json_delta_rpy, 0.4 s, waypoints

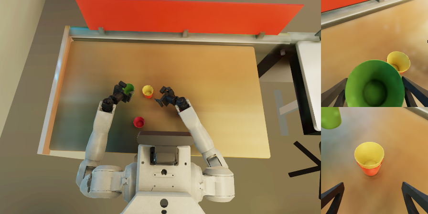R 545 11 150, 50 67 -55, 80 -60 -1, 89. L 555 223 223, 71 -46 -53, -54 -84 0, 78. Camera 54 18 1423, 30 -1 -95, 1 -100 1

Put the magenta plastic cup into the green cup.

{"right": {"position": {"x": -37.7, "y": -51.4, "z": 3.4}, "rotation": {"roll": 0.3, "pitch": -0.5, "yaw": -8.2}, "grip": 1.00}, "left": {"position": {"x": -0.3, "y": -0.5, "z": 1.8}, "grip": 0.82}}
